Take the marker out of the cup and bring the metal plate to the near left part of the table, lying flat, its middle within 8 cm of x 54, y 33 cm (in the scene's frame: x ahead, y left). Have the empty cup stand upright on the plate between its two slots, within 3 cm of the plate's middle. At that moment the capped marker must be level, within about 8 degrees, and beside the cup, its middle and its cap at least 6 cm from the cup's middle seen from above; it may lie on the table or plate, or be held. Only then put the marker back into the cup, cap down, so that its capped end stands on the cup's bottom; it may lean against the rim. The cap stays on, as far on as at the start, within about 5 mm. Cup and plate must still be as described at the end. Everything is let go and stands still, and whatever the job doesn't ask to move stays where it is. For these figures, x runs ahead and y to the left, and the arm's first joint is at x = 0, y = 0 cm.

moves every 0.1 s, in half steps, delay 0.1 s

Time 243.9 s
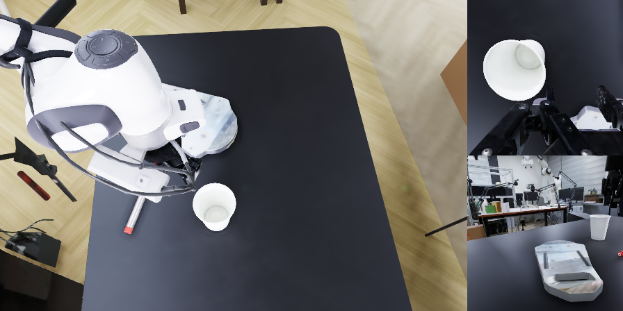C563 R473668320511599496412512546049e370539297

R547518469496494497500
R542520478496494497500
R539524484498492496500
R540526486498492496500
R542528485498492496500
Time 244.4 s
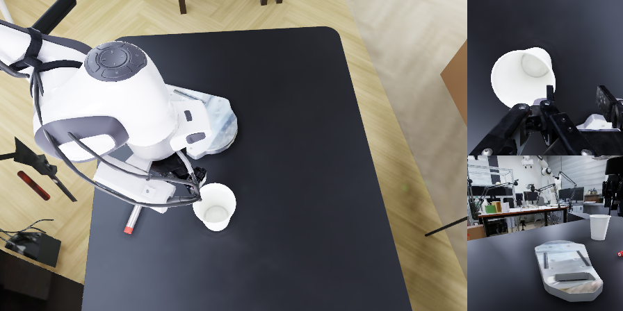C563 R475670317510599495412512546049e373540296

R542528485498494496500
R543526487498494496500
R541520488498494496500
R541514488497494495500
R539510488497494495500
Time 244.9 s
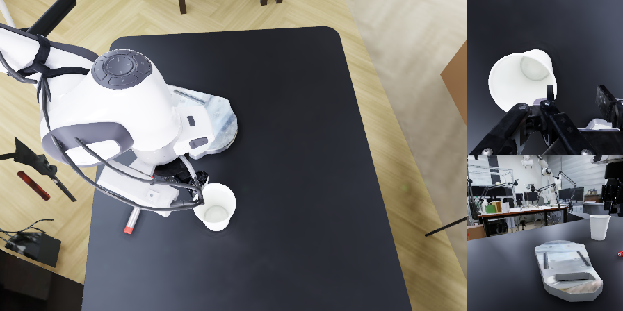C563 R475673316510599494412511546049e375542297

R539508488497494495500
R537508489500494496500
R537508489500496496500
R536510488500496496500
R536510490500494496500
R536510490500494496500
R536510490500494496500
R536510490498494496500
R536510490498494496500
R531510490
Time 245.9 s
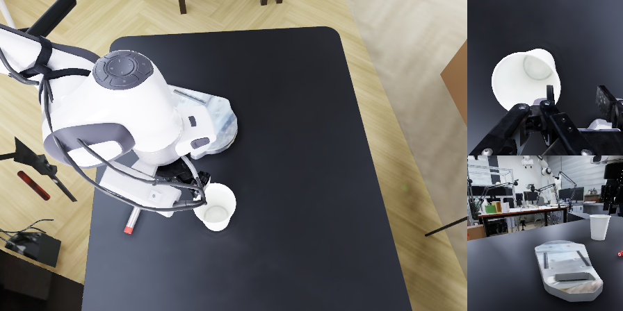C563 R476673316511599494412512545049e375542297

R526508493
R524506494
R524504494
R524504494
R523504492
R521504493
R521506493
R521506493
R521506493
R521506493
R521504493
R520504494
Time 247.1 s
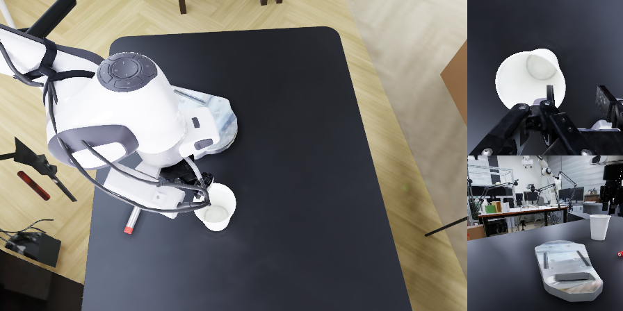C563 R478674315511599494411513544049e376543297

R514504497
R510502502
R508502503
R505500502
R504500503
